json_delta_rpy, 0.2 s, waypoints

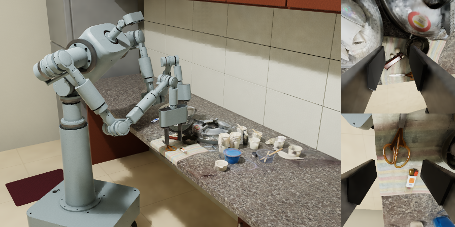R 415 -28 62, 1 -1 -100, 59 81 -1, 70. L 405 164 127, 18 -14 -97, 79 -57 23, 37. Camera 1001 -1677 845, -32 88 -34, 94 34 0

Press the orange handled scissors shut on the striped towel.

{"right": {"position": {"x": 3.5, "y": -2.0, "z": 4.8}, "rotation": {"roll": 0.1, "pitch": 0.1, "yaw": 0.1}, "grip": 0.80}, "left": {"position": {"x": 1.1, "y": 2.7, "z": -1.1}, "rotation": {"roll": -0.1, "pitch": 0.1, "yaw": -0.3}, "grip": 0.41}}
